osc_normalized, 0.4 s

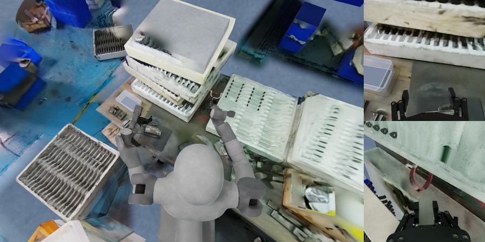R 629 -121 136, 69 3 -72, -71 20 -67, 23. L 469 335 197, 79 -20 -57, -25 -97 -2, 71. Camera -39 59 1312, 40 2 -92, 7 -100 0

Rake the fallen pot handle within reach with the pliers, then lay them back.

[-0.460, 0.209, -0.006, 0.004, -0.021, 0.031, 1.00, 0.000, 0.000, 0.000, 0.000, 0.000, 0.000, -1.00]
